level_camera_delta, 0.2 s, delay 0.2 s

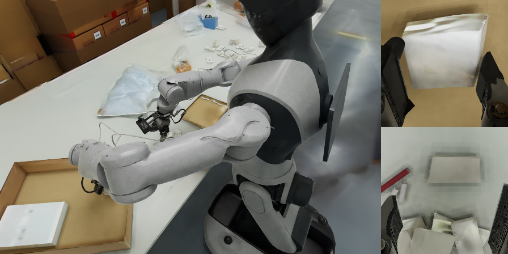R -155 771 641, -30 93 -21, -58 0 81, 70. L -336 830 400, 0 100 0, 99 0 -12, 50. Camera 874, 0 74 67, 100 0 0

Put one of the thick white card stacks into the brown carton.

R490506502502502499499 L498512496499500500458
